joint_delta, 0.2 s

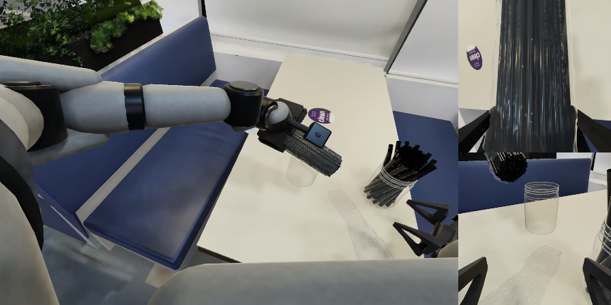R joints 42 26 49 -104 38 -11 -86, 333 -388 131, 74 67 -8, 67 -74 -1, 89. L joints -65 30 -75 -111 -15 28 -42, 491 -101 260, 35 -44 -83, -63 54 -55, 65. Torso joints 670. Base. Camera 64 58 648, 69 -1 -72, -2 -100 0

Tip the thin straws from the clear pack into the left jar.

R500500500500500500500499 L465474497535455449478498 B500500500
